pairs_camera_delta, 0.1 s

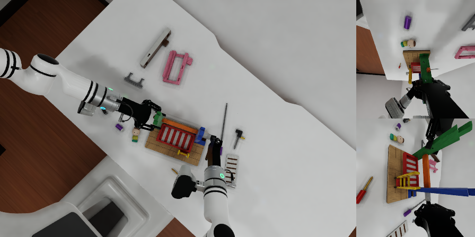R 113 62 752, 10 -61 79, 25 -75 -61, 0. L -59 6 722, 78 35 52, 34 -93 12, 38. Camera 843, 0 -13 -99

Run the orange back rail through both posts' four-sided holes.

R: position x=-3 y=-1 z=+0 rotation rx=+0.1 ry=-0.4 rz=-0.2 | L: position x=+0 y=+0 z=+0 rotation rx=+0.1 ry=+0.0 rz=+0.0 grip=+15
